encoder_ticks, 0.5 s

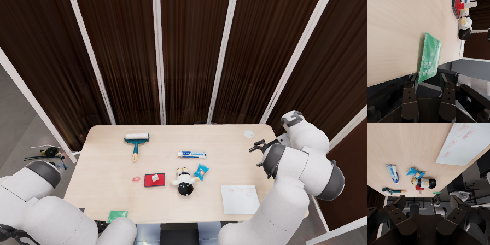R joints -29 25 -9 -104 36 82 -16, 457 -414 215, -16 81 -57, -98 -19 0, 85. L joints 60 29 4 -148 -35 113 44, 172 364 17, 13 -88 -45, 8 -44 89, 41. Camera -105 19 1128, 67 -4 -74, -2 -100 3
1717,2334,1946,862,2457,2981,1869,85,2735,2375,2093,368,1653,3329,2546,41

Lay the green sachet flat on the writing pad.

1717,2334,1946,862,2457,2981,1869,85,2732,2363,2093,360,1649,3337,2550,0
